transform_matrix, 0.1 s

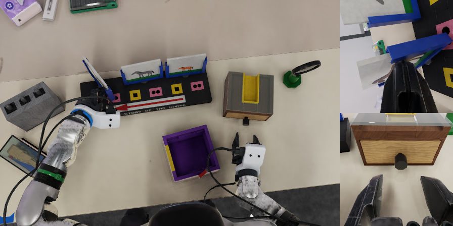R 243 -212 41, 92 -19 -34, -21 -98 -1, 43. L 399 164 99, 78 -37 -50, -46 21 -87, 0. Camera 70 17 958, 28 -3 -96, -11 -99 0
right matrix: 0.333 -0.206 0.920 0.243 -0.075 -0.978 -0.192 -0.212 0.940 -0.005 -0.341 0.041; gripper: 0.043
left matrix: -0.423 -0.456 0.783 0.399 -0.906 0.207 -0.368 0.164 0.005 -0.866 -0.501 0.099; gripper: 0.000

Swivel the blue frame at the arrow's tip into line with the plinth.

right matrix: 0.334 -0.205 0.920 0.243 -0.074 -0.979 -0.191 -0.212 0.940 -0.005 -0.342 0.041; gripper: 0.044
left matrix: -0.429 -0.452 0.782 0.408 -0.903 0.218 -0.370 0.151 -0.003 -0.865 -0.502 0.100
